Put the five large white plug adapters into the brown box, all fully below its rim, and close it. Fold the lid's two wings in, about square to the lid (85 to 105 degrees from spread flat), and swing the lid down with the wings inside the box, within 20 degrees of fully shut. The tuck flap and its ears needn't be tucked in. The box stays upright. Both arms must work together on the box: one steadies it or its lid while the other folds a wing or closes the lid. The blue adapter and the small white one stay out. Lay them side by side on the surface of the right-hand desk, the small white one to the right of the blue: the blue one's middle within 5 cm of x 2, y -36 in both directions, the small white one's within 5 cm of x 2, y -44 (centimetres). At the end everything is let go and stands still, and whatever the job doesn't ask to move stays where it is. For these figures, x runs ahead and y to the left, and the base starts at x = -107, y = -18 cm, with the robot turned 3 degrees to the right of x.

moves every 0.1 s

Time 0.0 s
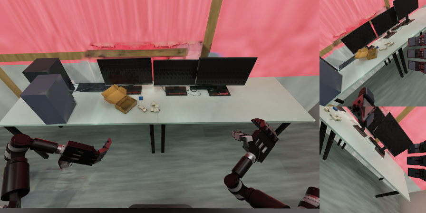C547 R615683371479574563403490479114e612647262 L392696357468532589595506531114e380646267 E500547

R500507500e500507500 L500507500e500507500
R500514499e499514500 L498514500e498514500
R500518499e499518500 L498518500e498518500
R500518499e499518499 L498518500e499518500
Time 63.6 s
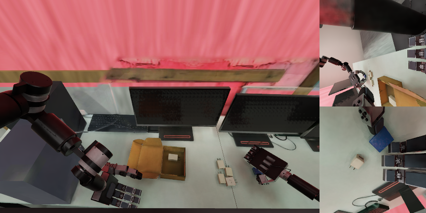C547 R635717330551586502497504400031e677609250 L476683300599499488494584447114e397588331 E500547

R499502501500500500516
R499500500500500500519
R500500500500500500515
R500500500500500500505
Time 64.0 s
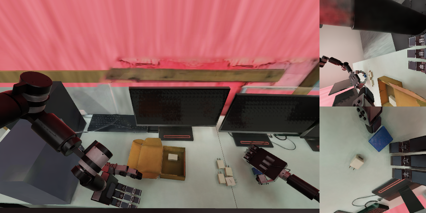C547 R635717331551586503498505400056e676609250 L476683300599499488494584447114e397588331 E500547

hold
hold
hold
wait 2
R497488501500503500500
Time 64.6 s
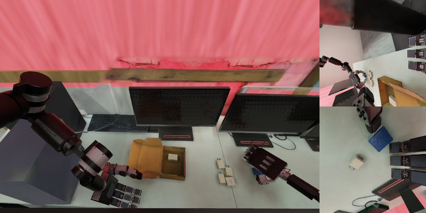C547 R634716331551586503497505400055e675610249 L476683300599499488494584447114e397588331 E500547

R494476501500506500500
R480482502501517502500
R470493503501528503500
R462497502501533506500
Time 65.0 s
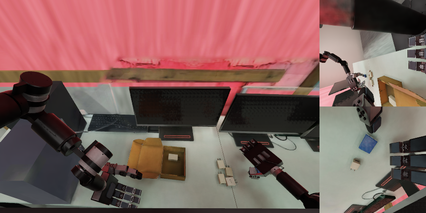C547 R626709334551586492469509405055e663618236 L476683300599499488494584447114e397588331 E500547

R463498500501533506500
R462498501501533506500
R461498502501533506500
R460496504502533506500
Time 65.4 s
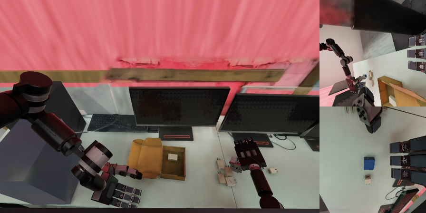C547 R611707335537589473429508430055e617636221 L476683300599499488494584447114e397588331 E500547

R460495505503532505500e400510518
R460495506503532504500e416504532
R462494508502532504500
R464494508502530503500
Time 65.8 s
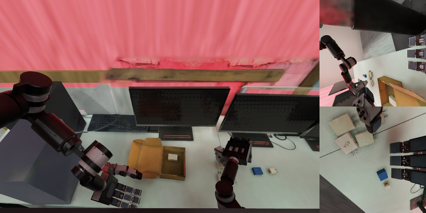C547 R596705338517591463405506471055e582638233 L476683300599499488494584447114e397588331 E500547

R466494507502529503500
R476494505502521502500
R484495504501513501500e487498530
R493499502500506500500e499502515
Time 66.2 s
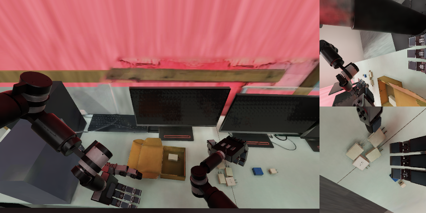C547 R587703339505592462400504497055e568635249 L476683300599499488494584447114e397588331 E500547

R499499502
hold
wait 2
R501509501500499500500
R502518503
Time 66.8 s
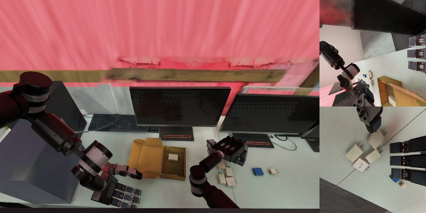C547 R587706340505592462400504497055e569636251 L476683300599499488494584447114e397588331 E500547

R503524503
R502527503
R502521501
R501512501e507504508
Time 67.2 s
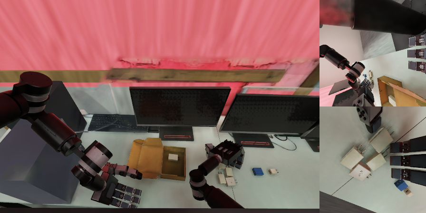C547 R587716340505592462400504497055e571637257 L476683300599499488494584447114e397588331 E500547

R503507501500499500478e508504504
R506506500501500500478
R503504500500500500495
R501502500500500500491
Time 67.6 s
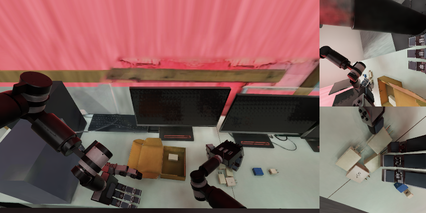C547 R589717341505593463400504497024e573638258 L476683300599499488494584447114e397588331 E500547

hold
R500500500
R500496500
R501492499
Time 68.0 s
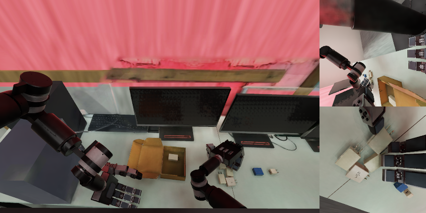C547 R589716341505593463400504497024e573638257 L476683300599499488494584447114e397588331 E500547

R500481500
R499471500
R499475500
R499484499e505503493
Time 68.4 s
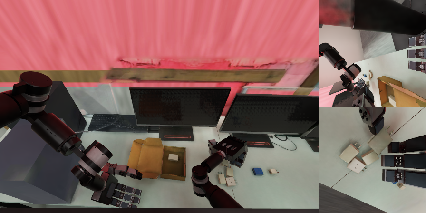C547 R589706341505593463400505497024e572638252 L476683300599499488494584447114e397588331 E500547

R500493499e506504498
hold
hold
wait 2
R491498500501495500500
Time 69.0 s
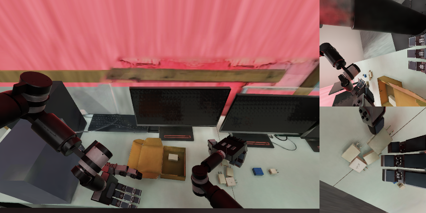C547 R588705341506593463400504496024e573638250 L476683300599499488494584447114e397588331 E500547

R482496500502491501500
R464492500504482501500
R448488500506474501500
R441489499507470501500
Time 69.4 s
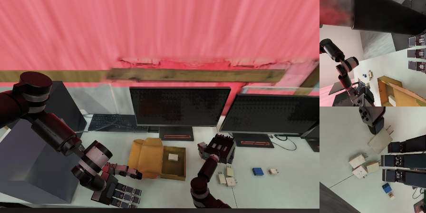C547 R571701341514595473406504467024e578639241 L476683300599499488494584447114e397588331 E500547

R440489499507469501500e528508479
R440492499507469501500e532510489
R439496499507468501500
R439500499507468501500
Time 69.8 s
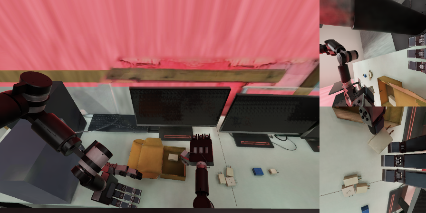C547 R544698340520598491431507428024e589643237 L476683300599499488494584447114e397588331 E500547

R439502500508468501500
R440505501508469500500
R440507501508469500500
R459518502506478500500
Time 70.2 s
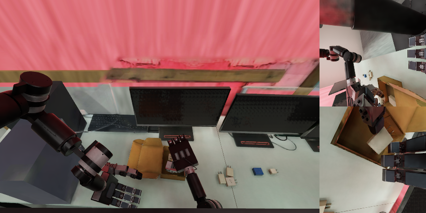C547 R519702340517598510468515406024e598646247 L476683300599499488494584447114e397588331 E500547

R478529502504487499500
R491526502502494499500
R498518503
R500508501500500499516
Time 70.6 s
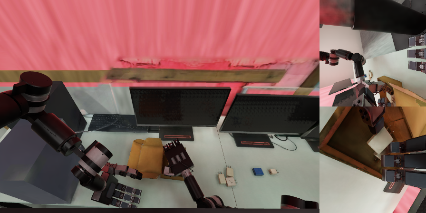C547 R516712341517598513476517405030e597647255 L476683300599499488494584447114e397588331 E500547

R499501500500500499516
R499499500500500501518
R500500500500500500514
hold
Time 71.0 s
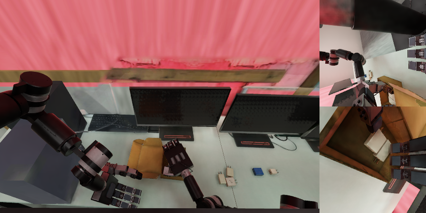C547 R516711341517598513476517405053e597647255 L476683300599499488494584447114e397588331 E500547

hold
hold
hold
hold
R501486500500501500500
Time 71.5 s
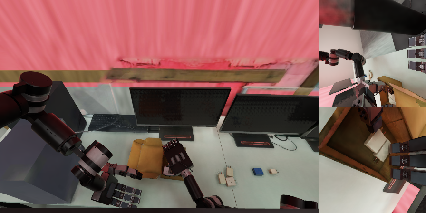C547 R516710341518598513476517405053e597647254 L476683300599499488494584447114e397588331 E500547

R502472500
R524476496496512500500
R545484492492523499500
R556489490490529499500
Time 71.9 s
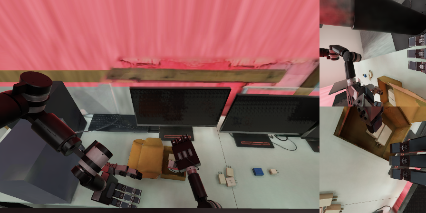C547 R529701340522597503455513412053e596645243 L476683300599499488494584447114e397588331 E500547

R558492489490531499500
R560496489490532499500
R560497489490532499500
R560500490490532499500
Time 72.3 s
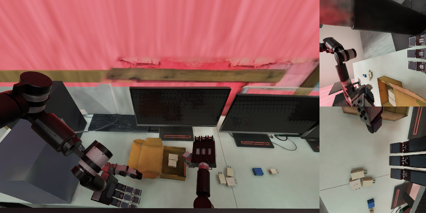C547 R555698336521596479420505441053e585640233 L476683300599499488494584447114e397588331 E500547

R559502490490532499500
R560505490490532498500
R560508491490532498500e485501529
R558509492491531498505e492504536
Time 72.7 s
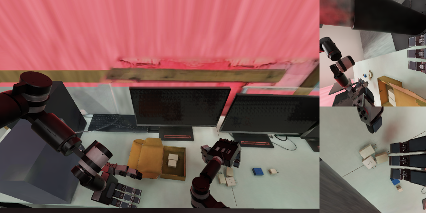C547 R581701332508590458401502483054e576638240 L476683300599499488494584447114e397588331 E500547

R556509494492529498505
R540507496494521499500
R525504497496513499500
R512502499498506500500
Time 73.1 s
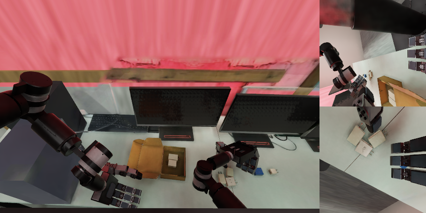C547 R596703330498587450401503510056e574639251 L476683300599499488494584447114e397588331 E500547

R503500500
hold
hold
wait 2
R502509500505504498500
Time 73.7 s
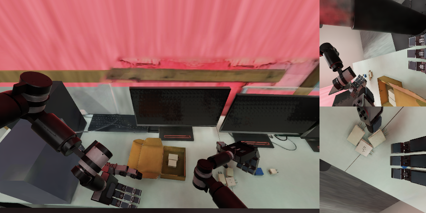C547 R596704330497588452401503512056e574639252 L476683300599499488494584447114e397588331 E500547

R503518499510508498500
R504524498508507498500
R503528499506505498500
R502520500503503498500
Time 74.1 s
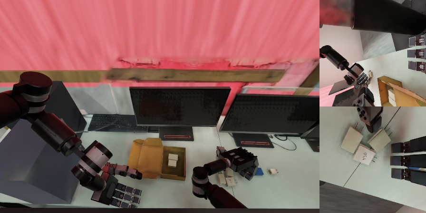C547 R597714329494592462402503522056e574639256 L476683300599499488494584447114e397588331 E500547

R501512500
R502508500500500500476
R504506499500500500476
R503504499500500500495
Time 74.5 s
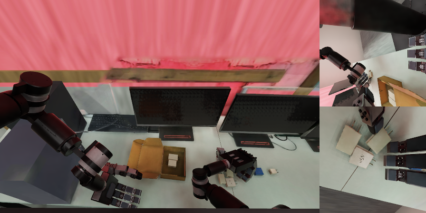C547 R598717330495593463403504522027e575639259 L476683300599499488494584447114e397588331 E500547

R501502499500500500491
hold
R500500500
R500496500e505503498
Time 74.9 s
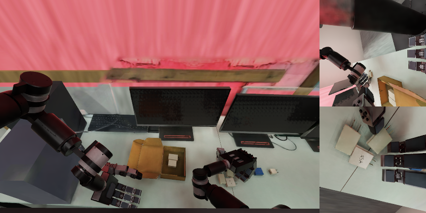C547 R598717330495593463403504522023e575639259 L476683300599499488494584447114e397588331 E500547

R500492500e506503496
R500481500
R500471500
R500476500
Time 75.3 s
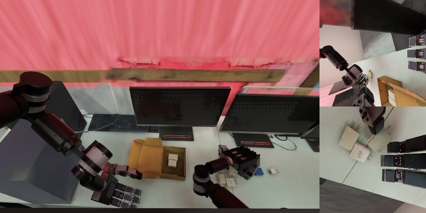C547 R599709330495593463403504522023e577640255 L476683300599499488494584447114e397588331 E500547

R500484500
R500492500
R499498500
hold
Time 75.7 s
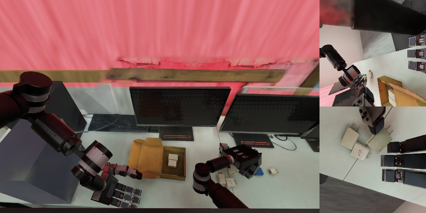C547 R599706330495593463403504522023e577640253 L476683300599499488494584447114e397588331 E500547

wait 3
R492499500500495502500
R485498501500491503500
R468496500501482505500
R454494501502474508500
